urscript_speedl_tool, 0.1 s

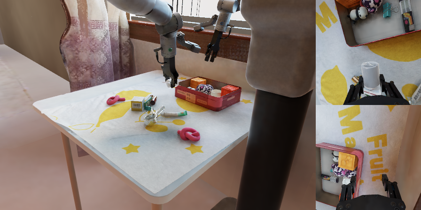R 257 241 1134, -26 96 -9, 59 23 77, 56. L 50 289 906, 6 93 37, 50 29 -82, 32. Camera 384, 0 40 92, 100 0 0

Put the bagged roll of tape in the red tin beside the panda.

speedl(in_tool([0.000, 0.000, 0.000, 0.00, 0.00, 0.00]), a=5) # right
rq_move(56) # right
speedl(in_tool([0.137, -0.032, 0.049, 0.09, -0.05, -0.19]), a=5) # left
rq_move(178) # left
